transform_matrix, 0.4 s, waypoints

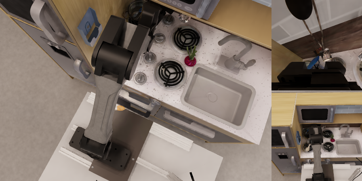R 562 65 34, 90 15 -41, -1 -94 -35, 18. Camera 70 -100 813, 21 10 -97, 42 -91 0
matrix: 0.440 -0.007 0.898 0.562 -0.319 -0.936 0.149 0.065 0.840 -0.352 -0.414 0.034; gripper: 0.018

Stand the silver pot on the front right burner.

matrix: 0.440 -0.007 0.898 0.555 -0.319 -0.936 0.149 0.062 0.840 -0.352 -0.414 0.030
